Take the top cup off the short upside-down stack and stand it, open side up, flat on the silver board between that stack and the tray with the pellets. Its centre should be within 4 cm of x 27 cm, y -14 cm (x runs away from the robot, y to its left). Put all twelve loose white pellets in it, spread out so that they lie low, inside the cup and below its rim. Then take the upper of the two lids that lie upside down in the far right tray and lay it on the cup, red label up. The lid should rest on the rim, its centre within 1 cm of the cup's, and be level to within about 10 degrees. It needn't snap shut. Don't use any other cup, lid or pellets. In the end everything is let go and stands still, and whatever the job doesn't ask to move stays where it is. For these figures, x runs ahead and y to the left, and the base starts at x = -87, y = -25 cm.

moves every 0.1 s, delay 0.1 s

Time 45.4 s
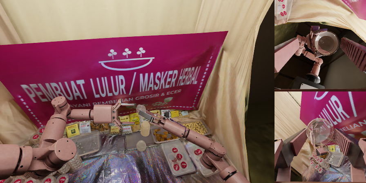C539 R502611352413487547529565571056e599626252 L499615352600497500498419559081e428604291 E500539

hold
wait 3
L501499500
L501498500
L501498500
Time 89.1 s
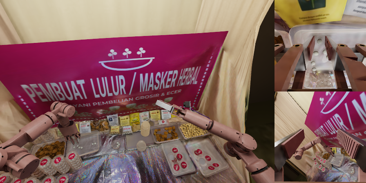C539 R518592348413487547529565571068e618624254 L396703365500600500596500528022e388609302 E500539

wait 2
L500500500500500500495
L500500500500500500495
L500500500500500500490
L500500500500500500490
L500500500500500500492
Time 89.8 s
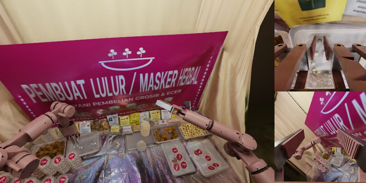C539 R518592348413487547529565571068e618624254 L396703365500600500596500528014e388609302 E500539

hold
hold
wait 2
L504479501
L508458502
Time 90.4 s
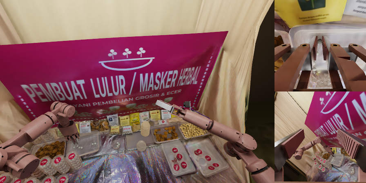C539 R518592348413487547529565571068e618624254 L397701365500600500596500528010e389609302 E500539

L521456506
L532461507
L537463508
L537463508
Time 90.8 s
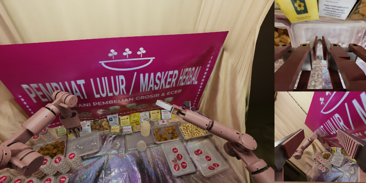C539 R518592348413487547529565571068e618624254 L407684366500600500596500528010e393607304 E500539

L521478505
L506494503
hold
hold
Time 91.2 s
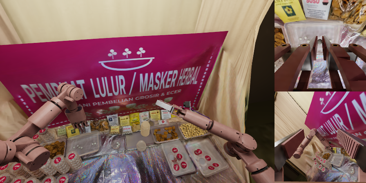C539 R518592348413487547529565571068e618624254 L415676368500600500596499527010e398604307 E500539

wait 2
L508506500501504500500e503503497
L529522499505516502500e510510490
L558537493509529504500e519517480
L585543483511538502500e526521473
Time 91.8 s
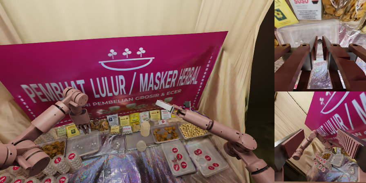C539 R518592348413487547529565571068e618624254 L423682369498600507599501512010e401607304 E500539

L600538475511541499500e528519471
L595527469510535497500e525514473
L566514475506522497500e516509481
L527505487502509498500e506503493
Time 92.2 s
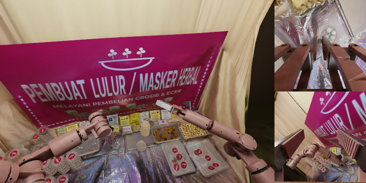C539 R518592348413487547529565571068e618624254 L461695358508597521592501460010e410613293 E500539

L505500497
hold
hold
hold
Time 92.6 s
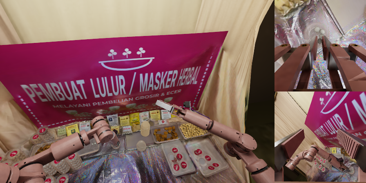C539 R518592348413487547529565571068e618624254 L464696357510597522590500456010e411614292 E500539

L500500500500500500513
L500500500500500500513
L500500500500500500510
hold
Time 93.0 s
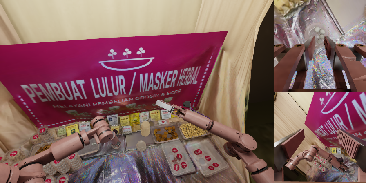C539 R518592348413487547529565571068e618624254 L464696357510597522590500456021e411614292 E500539

hold
hold
hold
L484485495499508502500
L468469491497516503500
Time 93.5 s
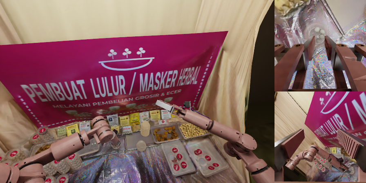C539 R518592348413487547529565571068e618624254 L463695356510597521589501454021e410614292 E500539

L462464490497518503500
L462463491497518503500
L462463491497518503500
L462463491497517503500
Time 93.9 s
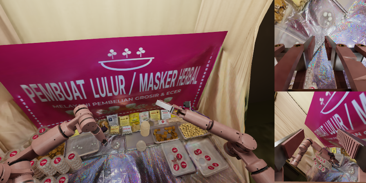C539 R518592348413487547529565571068e618624254 L447680351510599513573502431021e398615295 E500539

L478478496499509502500
L494494501
hold
hold
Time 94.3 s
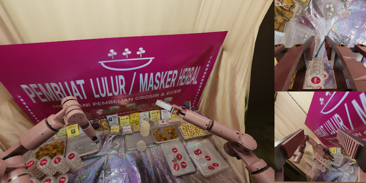C539 R518592348413487547529565571068e618624254 L440672351509599511564502423021e392613298 E500539

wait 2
L499501501e500500500
L493504505500502500500e499500499
L485509509500503501500e498501499
L477514511499504503500e497501498
L470518512499505503500e497501498
L466520513499506503500e496502496
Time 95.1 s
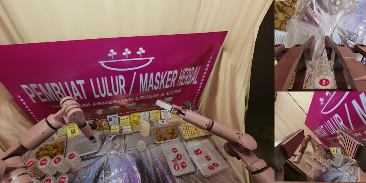C539 R518592348413487547529565571068e618624254 L433677354508599509559503419021e391613297 E500539

L461523510498507504500e496501496
L459525507497507504500e496502496
L458525503497507503500e496502495
L459525500497507502500e496502494
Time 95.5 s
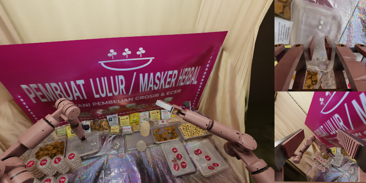C539 R518592348413487547529565571068e618624254 L417687358504600506549503413021e389614295 E500539

L461524496497507502500e496502495
L467521494497506502500e497501496
L473518493497505502500e498501497
L479514494497504501500e499500498
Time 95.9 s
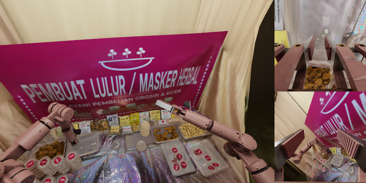C539 R518592348413487547529565571068e618624254 L402696357501600502540501408021e387615293 E500539

L488508495498503500500e499500499
L496503498e499500499
hold
hold
